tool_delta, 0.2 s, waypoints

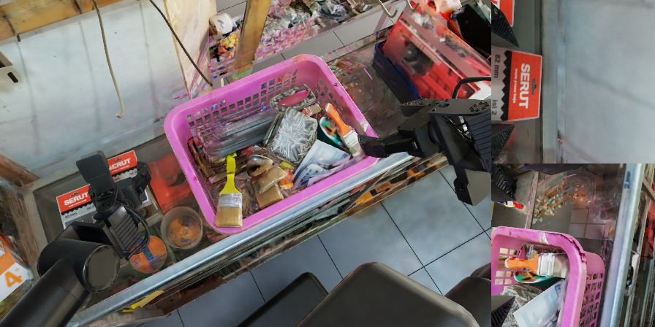R 265 634 336, -29 81 51, -82 8 -57, 103. L -305 821 303, -27 68 68, 92 -2 39, 90. Camera 840, 0 93 37, 100 0 0

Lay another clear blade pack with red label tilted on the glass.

R500500500 L494499507501500500482
